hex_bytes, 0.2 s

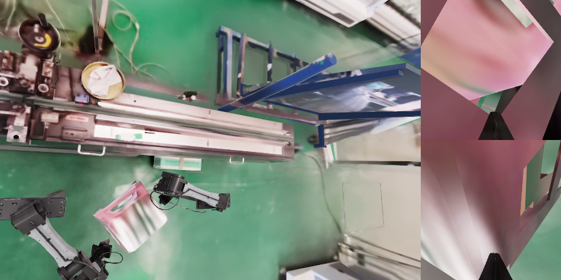R 399 1415 -159, -23 82 -53, 73 50 46, 0. L 112 1479 -375, 45 81 38, -89 41 19, 0. Camera 1100, 47 87 17, 88 -47 0

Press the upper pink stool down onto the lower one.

8048017FD800800800FFF8037FC8007FA80A7FEFFF
